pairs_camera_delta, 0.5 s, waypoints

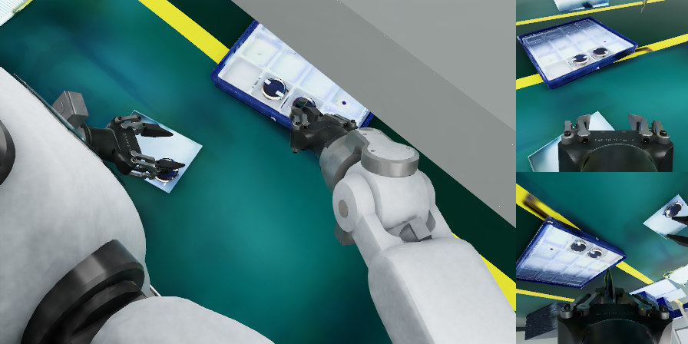R 60 -89 917, -26 -41 87, -96 6 -26, 13. L -138 -37 1040, 70 3 71, 37 84 -40, 60. Camera 985, 0 -43 -90

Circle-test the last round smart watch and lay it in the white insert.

R: position x=+0 y=+0 z=+0 grip=-13 | L: position x=-45 y=+28 z=+7 rotation rx=-0.6 ry=-2.1 rz=-2.7 grip=+1
